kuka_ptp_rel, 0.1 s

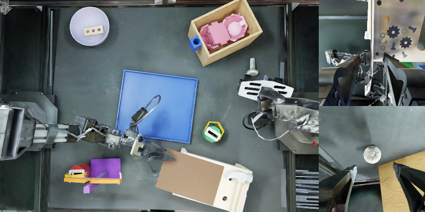R joints -11 -17 61 -40 50 -65, 149 -297 62, 50 -5 -87, 14 99 2, 58. L joints -7 22 46 9 -69 -94, -101 -18 131, -28 -96 0, -1 0 -100, 37. Camera 0 -8 853, 7 3 -100, 1 -100 -3

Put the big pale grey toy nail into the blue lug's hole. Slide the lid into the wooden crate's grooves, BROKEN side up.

R: PTP_REL {A1 -0.41, A2 0.44, A3 0.15, A4 -0.44, A5 -0.63, A6 0.26}
R: GRIP(58.4)
L: GRIP(35.5)
